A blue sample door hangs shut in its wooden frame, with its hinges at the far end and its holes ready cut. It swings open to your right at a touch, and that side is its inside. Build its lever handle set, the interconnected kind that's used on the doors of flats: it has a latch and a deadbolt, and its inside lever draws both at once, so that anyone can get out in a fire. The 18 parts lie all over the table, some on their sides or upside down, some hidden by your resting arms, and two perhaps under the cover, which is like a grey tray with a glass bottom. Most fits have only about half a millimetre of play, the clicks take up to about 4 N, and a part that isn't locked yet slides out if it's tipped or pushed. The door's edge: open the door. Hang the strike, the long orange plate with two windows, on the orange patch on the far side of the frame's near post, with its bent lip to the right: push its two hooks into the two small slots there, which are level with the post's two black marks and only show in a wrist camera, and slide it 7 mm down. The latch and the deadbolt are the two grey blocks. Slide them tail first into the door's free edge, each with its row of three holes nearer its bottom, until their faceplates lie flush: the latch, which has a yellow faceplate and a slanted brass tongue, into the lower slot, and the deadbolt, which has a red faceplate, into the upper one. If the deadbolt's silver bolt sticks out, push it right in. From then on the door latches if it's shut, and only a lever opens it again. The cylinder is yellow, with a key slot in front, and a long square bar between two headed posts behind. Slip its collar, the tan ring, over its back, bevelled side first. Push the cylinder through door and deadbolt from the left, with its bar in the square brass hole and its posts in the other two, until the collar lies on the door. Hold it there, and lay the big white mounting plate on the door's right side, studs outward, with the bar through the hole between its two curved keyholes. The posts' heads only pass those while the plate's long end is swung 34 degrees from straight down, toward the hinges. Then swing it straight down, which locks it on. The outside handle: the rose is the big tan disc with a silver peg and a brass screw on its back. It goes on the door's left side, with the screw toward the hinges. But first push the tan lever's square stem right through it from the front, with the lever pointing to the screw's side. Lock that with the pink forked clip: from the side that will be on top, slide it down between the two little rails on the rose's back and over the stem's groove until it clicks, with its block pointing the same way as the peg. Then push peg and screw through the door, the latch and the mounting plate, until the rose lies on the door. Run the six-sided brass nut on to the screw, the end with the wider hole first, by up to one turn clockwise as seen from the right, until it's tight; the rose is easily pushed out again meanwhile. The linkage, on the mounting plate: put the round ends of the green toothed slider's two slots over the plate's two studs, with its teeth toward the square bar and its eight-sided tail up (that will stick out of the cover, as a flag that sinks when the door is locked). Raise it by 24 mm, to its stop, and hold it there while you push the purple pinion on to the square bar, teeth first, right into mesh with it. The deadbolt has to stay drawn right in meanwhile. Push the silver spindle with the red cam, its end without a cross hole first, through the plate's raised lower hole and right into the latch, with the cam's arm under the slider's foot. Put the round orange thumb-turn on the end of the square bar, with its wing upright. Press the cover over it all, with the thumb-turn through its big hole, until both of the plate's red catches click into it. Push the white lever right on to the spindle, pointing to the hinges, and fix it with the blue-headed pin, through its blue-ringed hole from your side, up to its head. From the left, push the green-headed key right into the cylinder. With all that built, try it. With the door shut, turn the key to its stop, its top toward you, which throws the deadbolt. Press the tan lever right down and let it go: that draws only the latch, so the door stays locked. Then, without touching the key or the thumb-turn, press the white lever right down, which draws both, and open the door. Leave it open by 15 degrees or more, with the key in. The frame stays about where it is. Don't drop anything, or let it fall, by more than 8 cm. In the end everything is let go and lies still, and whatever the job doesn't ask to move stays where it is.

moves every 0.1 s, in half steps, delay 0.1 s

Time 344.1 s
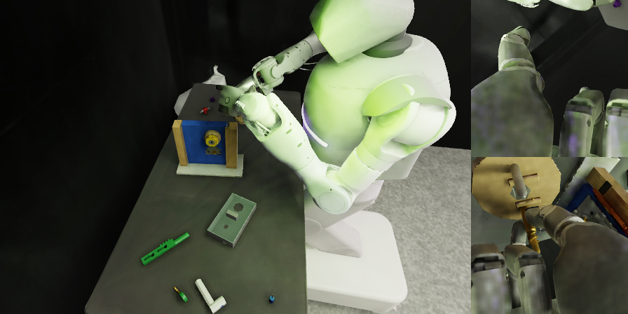C546 R501682492484593466587497452007e600619547 L500630452518552584402511514091e571661372

R500522508520498495496
R498514506513500497496
R500512506511500499496
R500516508513498499496
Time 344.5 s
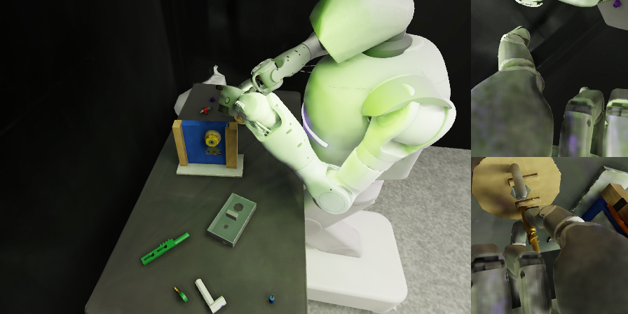C546 R502685493487596477588501453007e598622546 L500630452518552584402511514091e571661372

R500518508515498498496
R499508504509500498496
R499508502e504518491
R499512504504502501496e506520491
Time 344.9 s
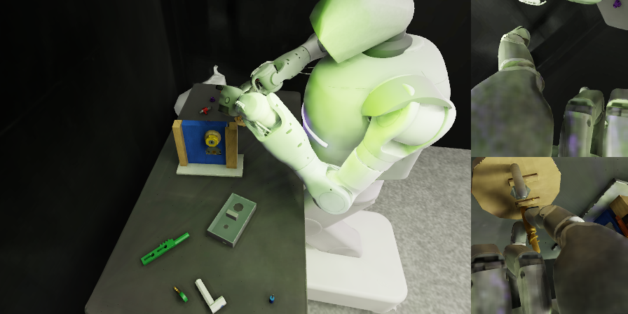C546 R502688495488598485589504454007e597624545 L500630452518552584402511514091e571661372

R501514502
R499510502502500499496
R499510502
R498510501
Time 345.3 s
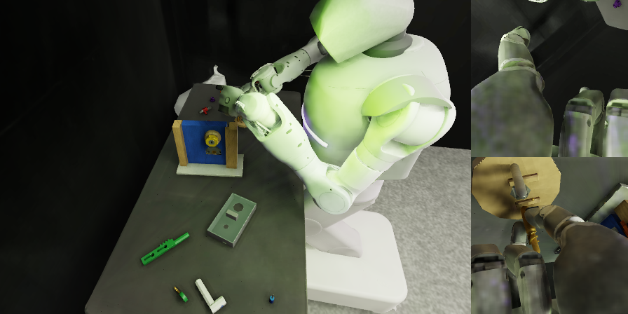C546 R502691495488598487588504454007e598627544 L500630452518552584402511514091e571661372

R498508501e506516491
R500508500e509518490
R502510499
R500508500
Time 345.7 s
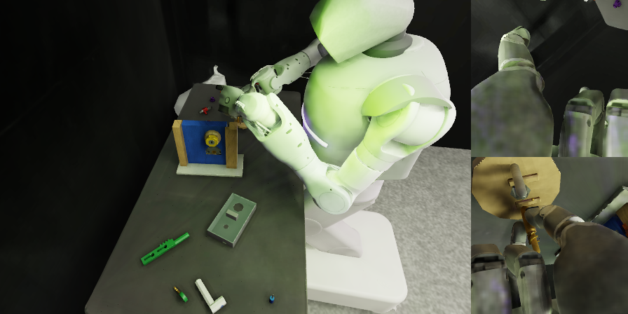C546 R502692495488598487589504454007e599629543 L500630452518552584402511514091e571661372

R499504502
R499504502
R499506502e509516490
R500508500e509520488
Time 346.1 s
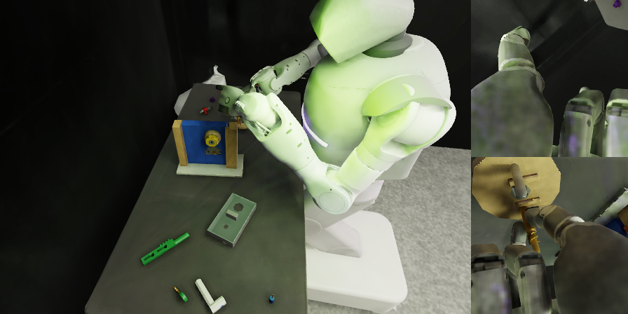C546 R502694495488598487589504454007e599630542 L500630452518552584402511514091e571661372

R500510500
R499508502
R499506502
R500506500
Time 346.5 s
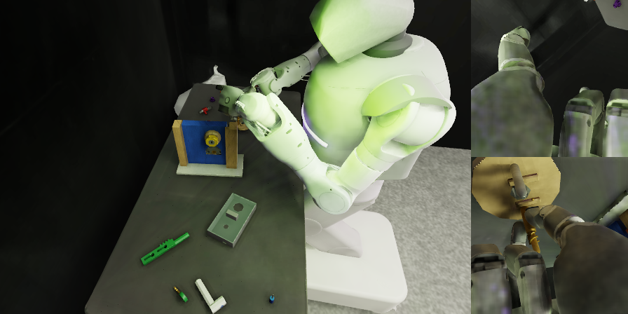C546 R502695495488598487588504454007e600633541 L500630452518552584402511514091e571661372

R500504500e509516490
Re509516490
hold
hold
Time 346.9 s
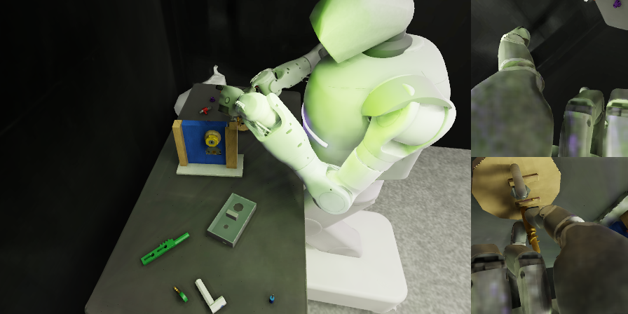C546 R502696495488598487588505454007e601635539 L500630452518552584402511514091e571661372

hold
R500502500500500500514
R500502500500500500509
R500502500500500500505
hold
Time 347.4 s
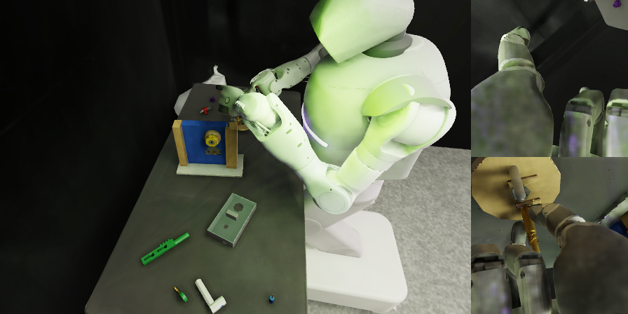C546 R502696495488598487588504454013e601635539 L500630452518552584402511514091e571661372

hold
hold
R501486502500500500512
R503476505500500500512
R505472505502502501507
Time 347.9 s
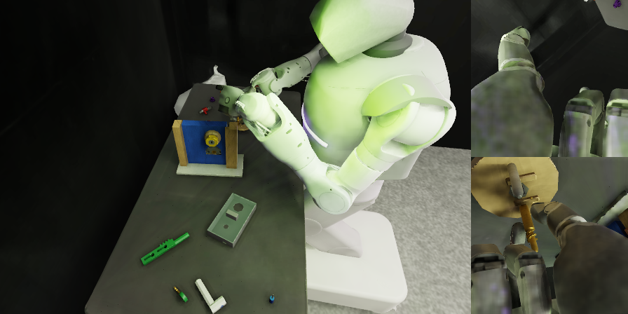C546 R502694495488598486589505454020e602634540 L500630452518552584402511514091e571661372

R503482503e512506495
R503482505e512510493
R503478503
R503474503
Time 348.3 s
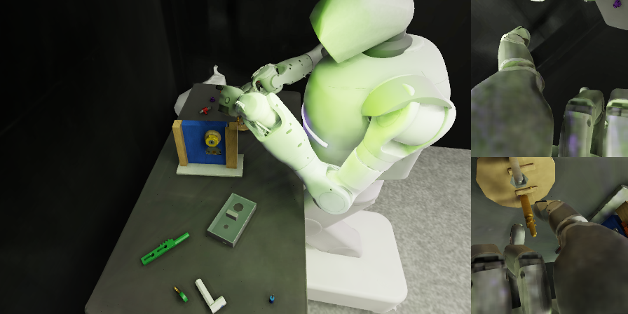C546 R502690496488598487588505453023e603634540 L500630452518552584402511514091e571661372

R503482503
R501494502e508508494
Re506512491
hold
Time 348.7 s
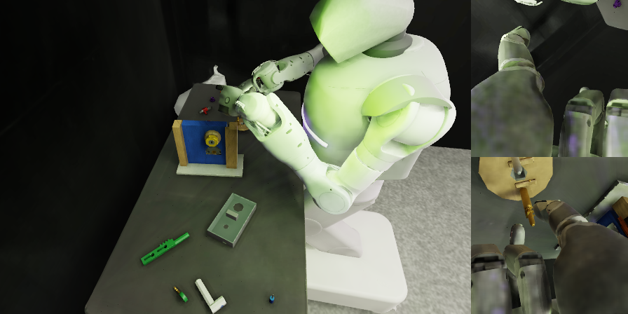C546 R503687496488598487588505453023e604634540 L500630452518552584402511514091e571661372

hold
hold
L494496490502498499500
L489492480505494497500
L488492476507494496500
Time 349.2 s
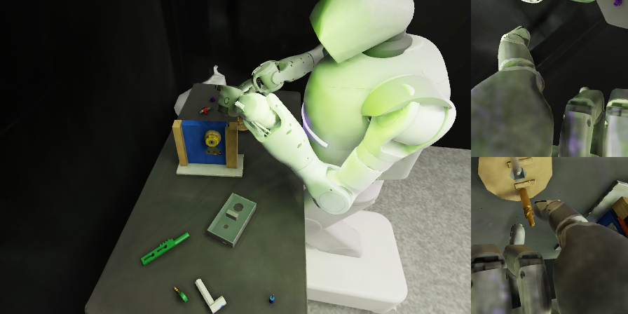C546 R503687496488598487588505453023e605634540 L499629450517551585401511513091e571661372

L492494483507496496500e499500479
L492494483505496497500e497498472
L487494478505494497500
L487492478507494496500
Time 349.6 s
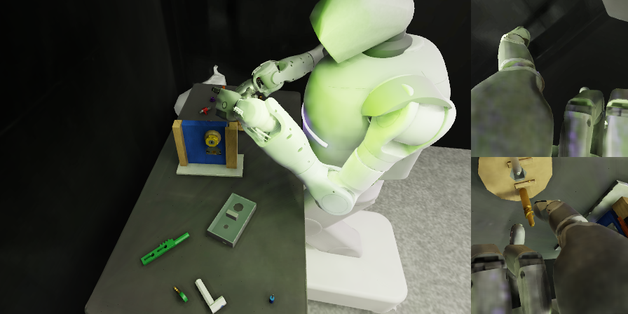C546 R503687496488598487588505453023e605634540 L497628447515547587401513510091e572661371

L487492478507494496500e498498475
L488492476507494496500e493496455
L487496478505494497500
L489494480505494495500
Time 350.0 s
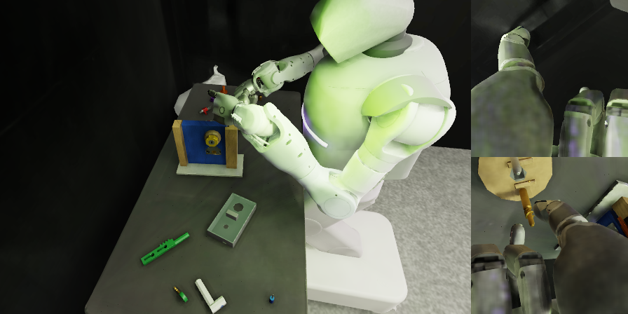C546 R503687496488598487588505453023e605634540 L494626441512540591401515507091e572661367

L487492478505494495500e481482423
L486492476505494495500e481480423
L485496471505494497500e498492468
L488494476507494496500
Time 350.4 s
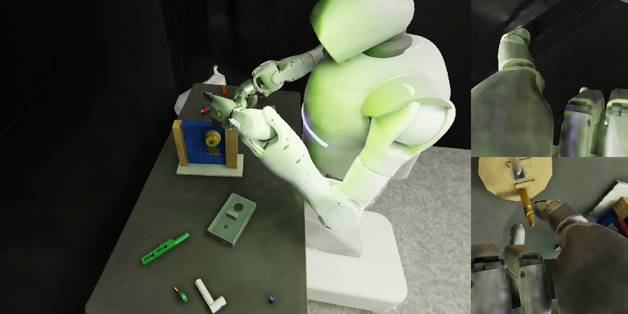C546 R503687496488598487588505453023e605634540 L491625437510537593402517504091e570659357

L486492476507494496500
L487492478507494496500
L489494479507494496500e499492471
L487494478507494496500e497488464
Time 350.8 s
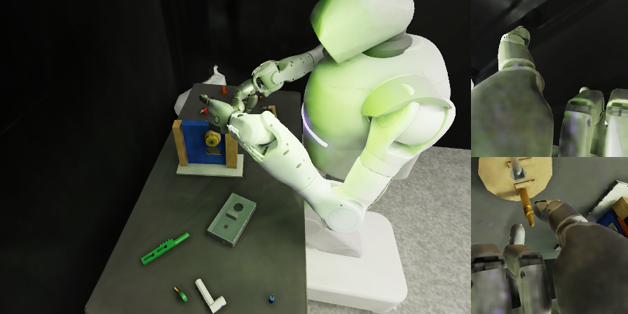C546 R503687496488598487588505453023e605634540 L488623432507530595402521500091e571659355

L486492476505494497500
L486492476507494498500
L485492477507494496500
L487492478507494496500e497486464
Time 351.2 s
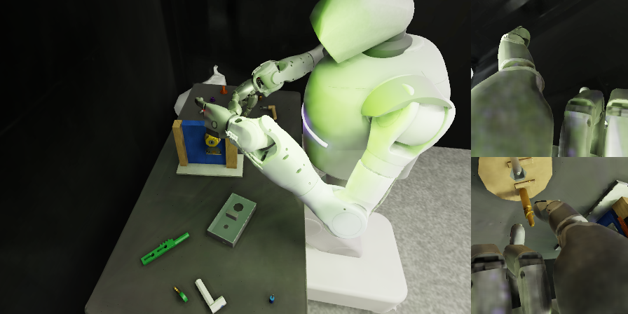C546 R503687496488598487588505453023e605634540 L486621427503525597403523497091e571657350

L489494479507496496500e497482456
L488496476505496497500
L487492478507494498500
L485492477507494496500e500486469
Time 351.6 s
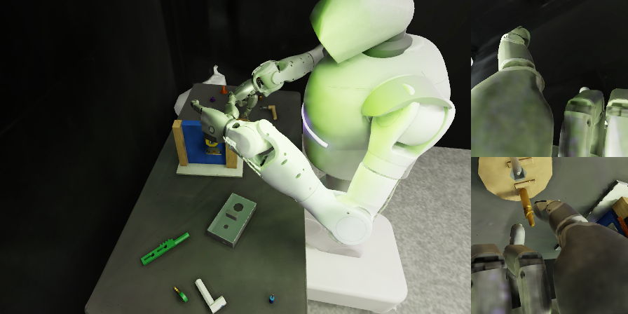C546 R503687496488598487588505453024e605634540 L483620423501521598403526495091e571655345

L486492476507494496500e499478458
L486492474507494496500
L488492476507494496500
L487494480507494498500e500482469
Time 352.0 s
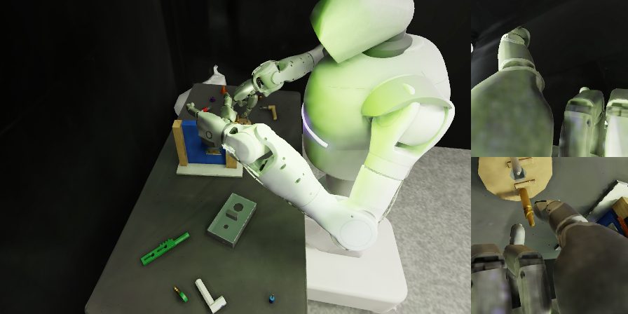C546 R503687496488598487588505453024e605634540 L480617417497515599405529493091e571652339

L487494480507494496500e498476460
L488492476505494495500
L488492476507494498500
L486494476507494496500e501480471
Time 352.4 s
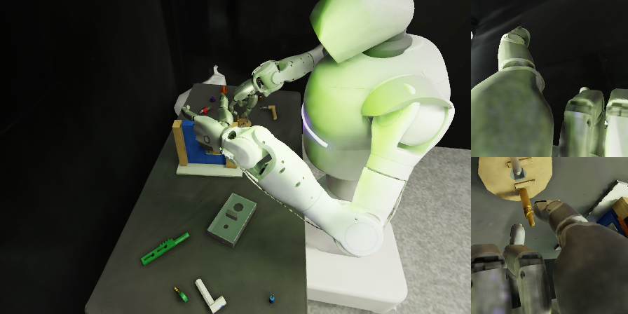C546 R503687496488598487588505453024e605634540 L478616413493510599406532490091e571650335

L486494476507494496500e499474465
L486492474507494498500
L489492479507494498500
L487492478507494496500e500480475
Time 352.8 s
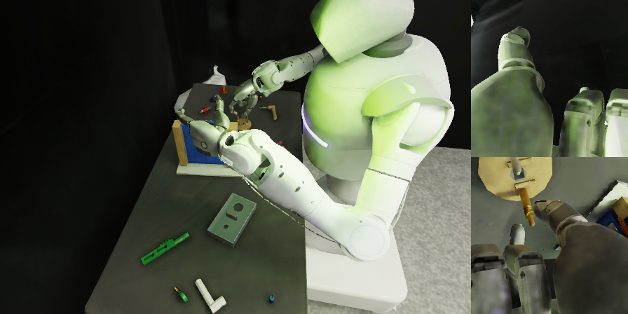C546 R503687496488598487588505453024e605634540 L475614407489504599407535488091e571646330

L487494478507494496500e498472468
L486492476505494497500
L486492476507494496500
L486492476507494496500
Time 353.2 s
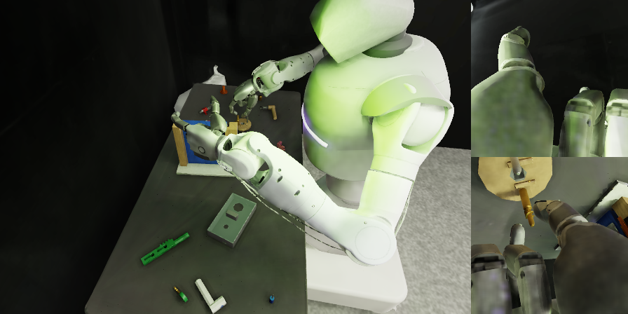C546 R503687496488598487588505453024e605634540 L472612403485499599409538486091e572643326

L487494478507494496500e500476475
L489494480507496496500e499470471
L488492476505494497500
L486492476507494498500
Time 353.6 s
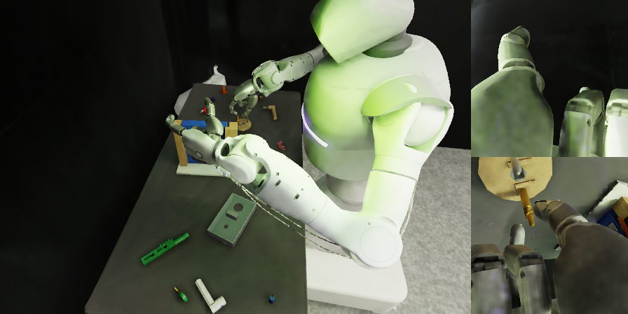C546 R503687496488598487588505453024e605634540 L469611398481494598410542485091e572639323

L486494476507494496500
L487492478507494496500e501480482
L487492478507494496500e499476479
L486492474507494496500
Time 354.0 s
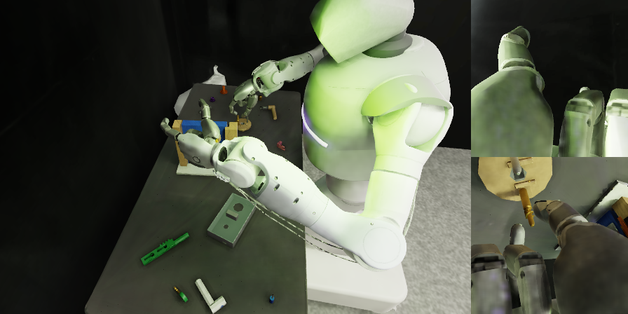C546 R503687496488598487588505453024e605634540 L466609393476490597412545483091e572638321

L487494478507494496500
L487494478507494498500
L487492478507494496500e500482485
L487492478507494496500e498478483
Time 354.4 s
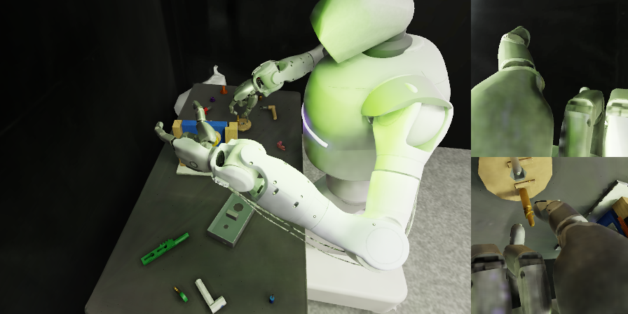C546 R503687496488598487588505453024e605634540 L464607388472485595414548482091e572636320

L486492476505494497500
L486492476507494496500
L486492476507494496500
L489494479507496498500
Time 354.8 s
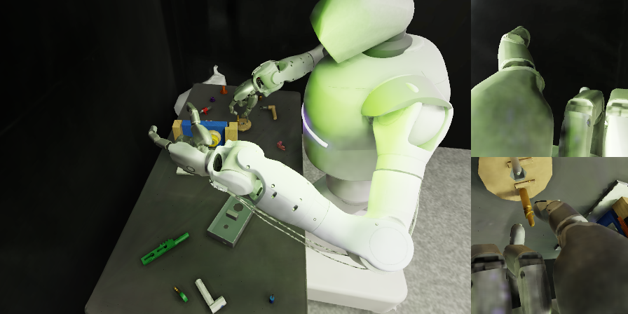C546 R503687496488598487588505453024e605634540 L461606383467481593416552481091e572633318

L489492480507496498500e499484489
L489494480507494496500e499482487
L489492480505494497500
L490494483505496497500
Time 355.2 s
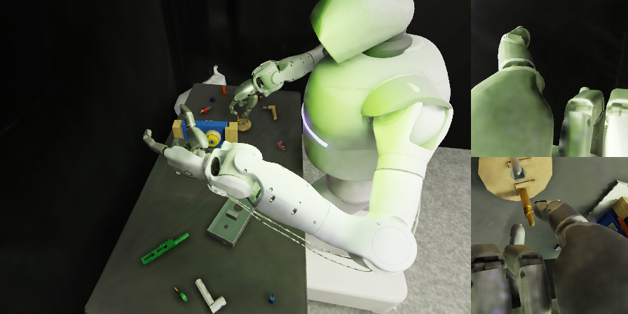C546 R503687496488598487588505453024e605634540 L458604379463477590418554481091e572632316

L491494485505496497500
L493496488
L493496488504498499500e500486492
L495496488505498497500e501484490
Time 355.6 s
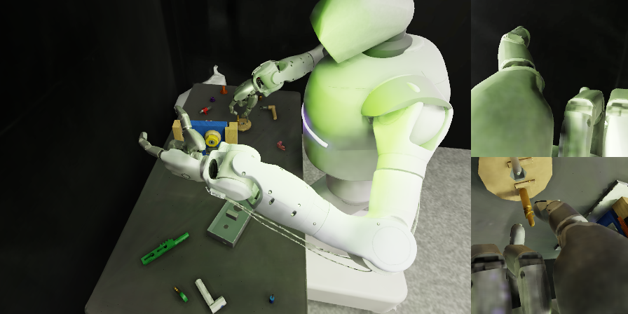C546 R503687496488598487588505453024e605634540 L457603376461475589420556480091e571631316

L495496488
L496498493501498498500
L495498495502498499500
L496498493
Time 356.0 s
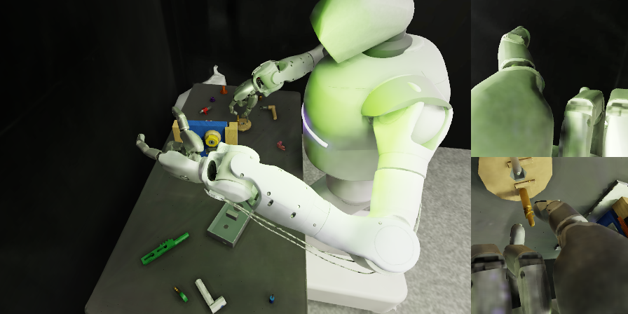C546 R503687496488598487588505453024e605634540 L456602374459474588421558480091e571629315

L496498493502498499500
L497498495
L497498495502498499500e500486492
L497498495e501484490
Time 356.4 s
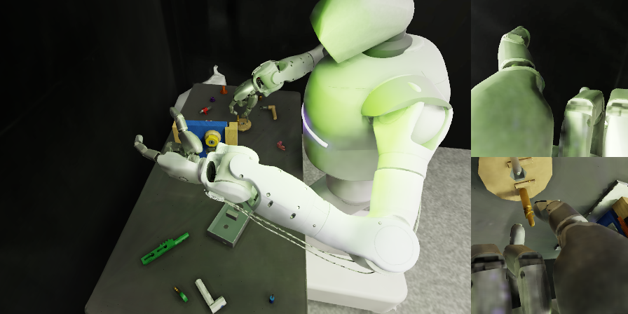C546 R503687496488598487588505453024e605634540 L455602373458473587421559480091e571629315

L496498493502498501500
L496498493
L498498493502498499500
L497498495
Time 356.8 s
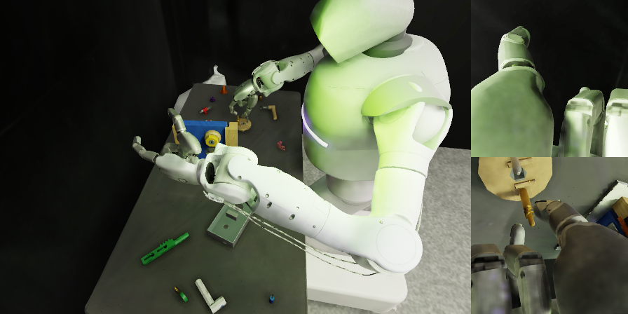C546 R503687496488598487588505453024e605634540 L454601371457472586422559480091e571628314

L495500495502498499500
L495498495
L497498495502498499500e500490494
Le502490494
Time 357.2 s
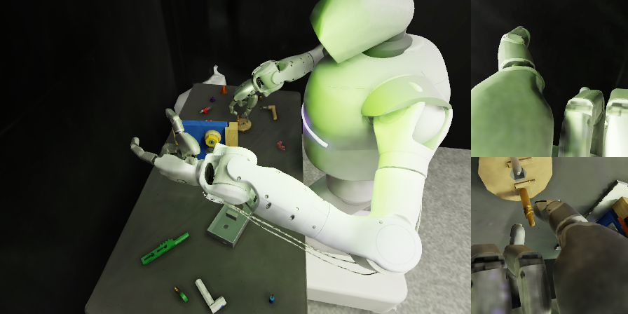C546 R503687496488598487588505453024e605634540 L453601370456471585422560480091e571628314

hold
hold
hold
R500490500
R500478500
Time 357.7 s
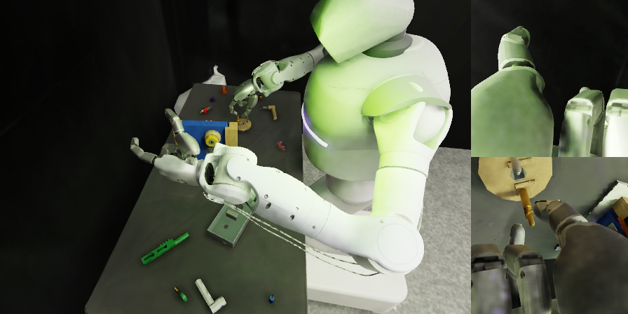C546 R503686496488598487588505453024e605634540 L453601370455471585423560480091e571626313

R500476500
R500478500e509514490
R500486500e509516488
hold
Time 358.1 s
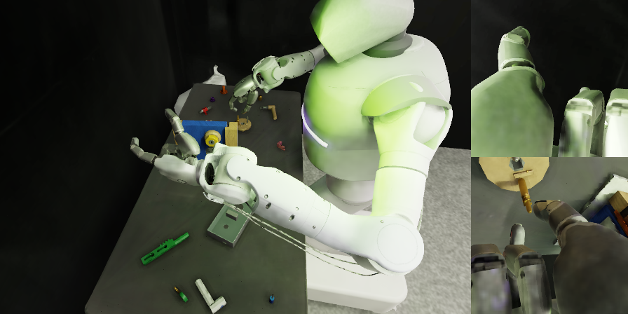C546 R503682497488598488588505453024e605635539 L453601370455471585423560480091e571626313

hold
hold
R501500498498500499500e500500500
R504502493495498497500e500500500
R508506486491498496500e502502499
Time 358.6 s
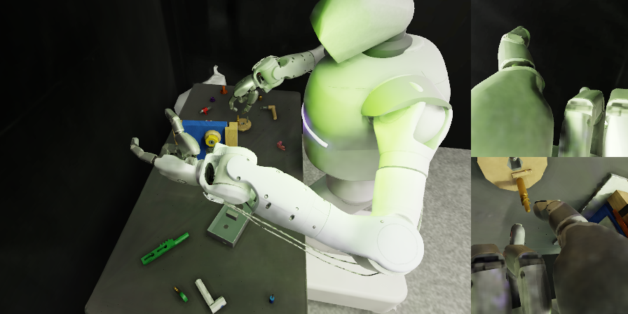C546 R503682496488598487588505453024e605635539 L453601370455471585423560480091e571626313

R512508478489498495500e503504497
R516508471485498494500e503506495
R518508463480498490500e503508495
R522506456476498489500e504508493
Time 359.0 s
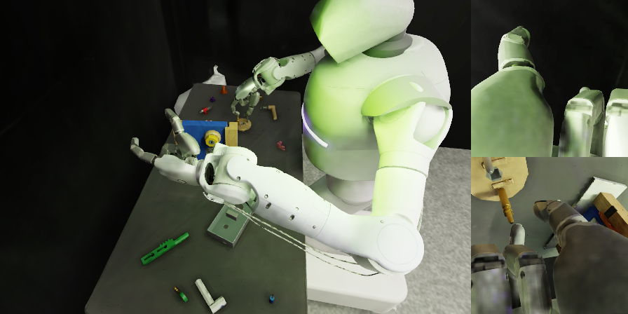C546 R506683491493597477589495455024e606636538 L453601370455471585423560480091e571626313

R525506451474498489500e506510493
R527504445471498486500e506510491
R530498440467496485500e507512489
R533494436462496486500e511512490
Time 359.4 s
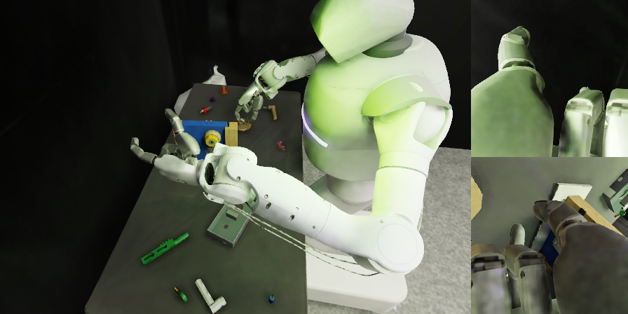C546 R511684481501592460589480458024e607638537 L453601370455471585423560480091e571626313

R534488433458498485500e511512489
R535480431457498482500e512514487
R535472431455498482500e512514487
R534464433453498483500e514514485
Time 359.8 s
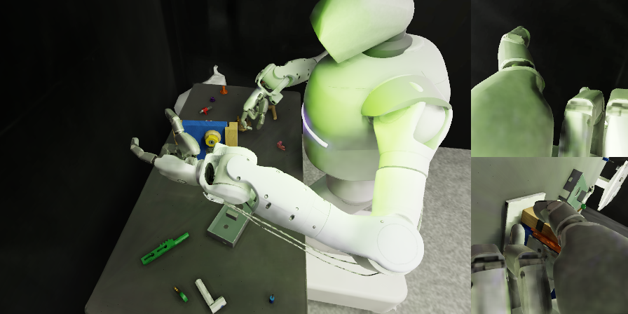C546 R519681465514571432585456471024e610641534 L453601370455471585423560480091e571626313

R532456434451500483500e516514486
R531446438447500482500e515514483
R527438445445500481500e517514484
R524430450443502481500e517514482
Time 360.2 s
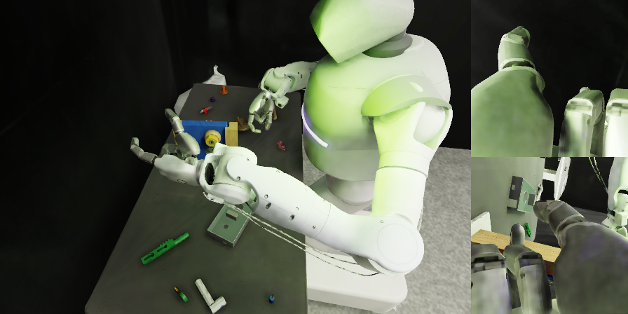C546 R526670451522538410578438493024e613644531 L453601370455471585423560480091e571626313

R519422460441504482500e520514480
R513418473439504482500e522512481
R508414484439506482500e520512480
R503412497439508482500e522512479
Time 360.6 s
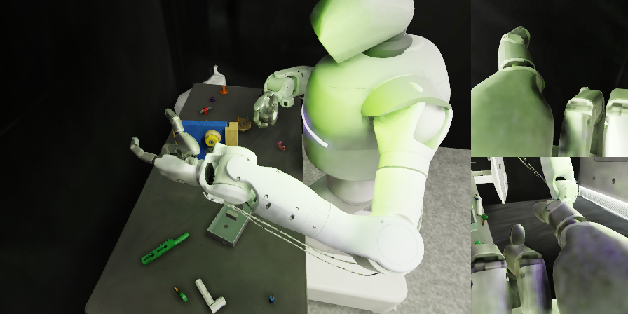C546 R530653444522492403569431521024e617647526 L453601370455471585423560480091e571626313

R497412510437510481500e523512477
R491414525435510481500e523510477
R486420538435512481500e523510477
R482426551435514481500e523510475
